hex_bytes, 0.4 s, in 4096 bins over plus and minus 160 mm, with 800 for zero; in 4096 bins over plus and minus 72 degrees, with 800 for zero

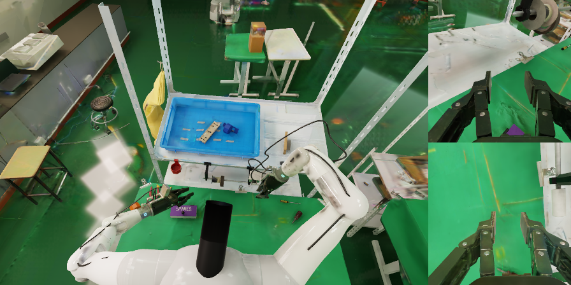R 255 1017 524, -22 97 12, 21 -8 97, 32. L -108 1125 586, 79 25 56, 62 -26 -74, 42. Camera 1281, 2 76 65, 100 -3 0

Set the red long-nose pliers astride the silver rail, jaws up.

7FD7FA803800800800A926D464162A77E62DB6C911
